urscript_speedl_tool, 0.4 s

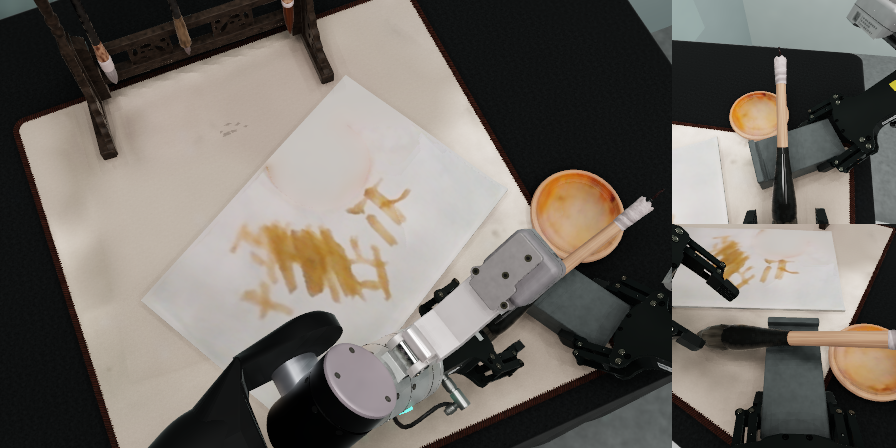R 252 783 213, -65 57 50, 60 -1 80, 58. L 145 737 192, 59 69 42, 57 0 -82, 57. Camera 812, 0 93 37, 100 0 0

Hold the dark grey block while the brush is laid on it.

speedl(in_tool([0.000, 0.000, 0.000, 0.00, 0.00, 0.00]), a=5) # right
rq_move(197) # right
speedl(in_tool([0.026, 0.000, -0.113, 0.00, 0.00, 0.00]), a=5) # left
rq_move(51) # left
